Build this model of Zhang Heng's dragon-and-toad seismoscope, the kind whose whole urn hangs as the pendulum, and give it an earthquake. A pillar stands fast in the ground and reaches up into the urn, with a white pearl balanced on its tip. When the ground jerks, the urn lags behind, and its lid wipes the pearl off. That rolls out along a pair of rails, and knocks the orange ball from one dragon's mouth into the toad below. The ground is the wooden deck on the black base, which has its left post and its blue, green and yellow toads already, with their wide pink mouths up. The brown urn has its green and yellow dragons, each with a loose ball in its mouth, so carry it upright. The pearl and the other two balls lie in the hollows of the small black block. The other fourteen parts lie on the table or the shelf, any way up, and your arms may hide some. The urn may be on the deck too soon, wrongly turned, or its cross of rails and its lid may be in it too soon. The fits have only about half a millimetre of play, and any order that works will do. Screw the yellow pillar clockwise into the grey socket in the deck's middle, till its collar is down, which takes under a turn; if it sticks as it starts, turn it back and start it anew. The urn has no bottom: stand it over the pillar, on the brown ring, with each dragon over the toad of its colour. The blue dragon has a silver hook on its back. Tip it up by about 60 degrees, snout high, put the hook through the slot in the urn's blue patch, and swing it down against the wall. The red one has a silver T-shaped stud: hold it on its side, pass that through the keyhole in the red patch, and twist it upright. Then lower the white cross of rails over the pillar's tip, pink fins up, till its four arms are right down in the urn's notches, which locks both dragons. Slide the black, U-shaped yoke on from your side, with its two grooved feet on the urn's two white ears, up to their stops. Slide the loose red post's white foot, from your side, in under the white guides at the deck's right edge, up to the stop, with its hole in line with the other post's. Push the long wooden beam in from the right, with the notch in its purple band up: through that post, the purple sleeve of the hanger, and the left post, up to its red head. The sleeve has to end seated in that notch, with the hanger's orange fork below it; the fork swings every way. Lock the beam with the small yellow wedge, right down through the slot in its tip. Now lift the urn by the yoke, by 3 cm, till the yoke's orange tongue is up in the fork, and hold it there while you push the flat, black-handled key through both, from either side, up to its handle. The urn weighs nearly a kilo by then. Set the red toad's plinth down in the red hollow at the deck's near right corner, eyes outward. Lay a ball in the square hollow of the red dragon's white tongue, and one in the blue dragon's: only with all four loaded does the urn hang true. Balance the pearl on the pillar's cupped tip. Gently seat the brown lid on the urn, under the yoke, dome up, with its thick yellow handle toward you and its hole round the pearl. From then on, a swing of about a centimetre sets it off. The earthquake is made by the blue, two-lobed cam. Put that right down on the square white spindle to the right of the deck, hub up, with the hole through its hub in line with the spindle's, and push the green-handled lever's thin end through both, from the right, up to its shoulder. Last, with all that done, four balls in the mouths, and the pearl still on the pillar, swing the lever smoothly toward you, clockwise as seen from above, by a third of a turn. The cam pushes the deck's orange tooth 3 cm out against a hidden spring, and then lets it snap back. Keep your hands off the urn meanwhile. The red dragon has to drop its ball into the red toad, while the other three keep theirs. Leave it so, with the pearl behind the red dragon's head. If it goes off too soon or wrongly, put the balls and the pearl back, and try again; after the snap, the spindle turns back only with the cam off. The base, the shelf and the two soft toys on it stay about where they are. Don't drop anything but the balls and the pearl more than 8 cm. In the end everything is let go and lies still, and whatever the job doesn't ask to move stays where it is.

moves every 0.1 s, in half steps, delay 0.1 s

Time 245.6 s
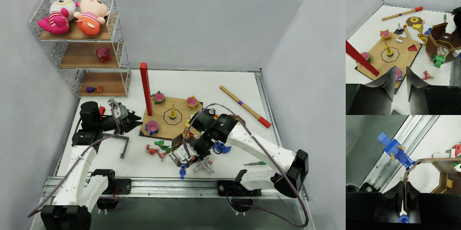C559 R524696310449576460441503581004 L474675349592515536535506407020

R473526507508512502496 L498506506
R480528511508510502496 L499504504
R486524513510508503496
R488522513510506503496
R490522514510506503496
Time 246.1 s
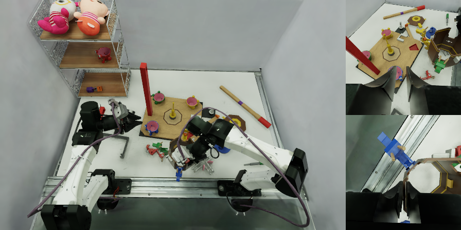C559 R522700309448576461444504583004 L473676350592516537536506407020

R490520512509504505496
R492520512510504503496
R493516510510504503496
R492512512510504503496
R490510512509504505496
